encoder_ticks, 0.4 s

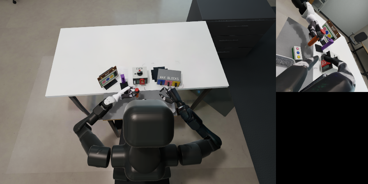R joints -17 -44 25 -31 0 10 -9, 402 -120 217, 33 90 -29, 74 -5 67, 10, tips 1 97 166, 0 132 176, -12 94 122, -29 102 125, -46 106 121. L joints -37 35 -44 1 -47 8 -7, 437 33 151, -29 -96 2, 96 -29 0, 22, tips -2 109 157, -2 157 162, 11 110 106, 31 106 108, 49 108 108. Camera -92 20 1174, 46 0 -89, -2 -100 -1
1852,1547,2331,1698,2052,2164,1941,10,1,97,166,0,132,176,-12,94,122,-29,102,125,-46,106,121,1631,2444,1546,2056,1509,2141,1969,22,-2,109,157,-2,157,162,11,110,106,31,106,108,49,108,108

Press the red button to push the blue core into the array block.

2019,1603,2253,1658,2154,2170,1841,8,1,97,166,0,132,176,-12,94,122,-29,102,125,-45,106,121,1755,2414,1580,1888,1551,2213,2357,0,-2,109,157,-2,157,162,11,110,106,31,106,108,49,108,108
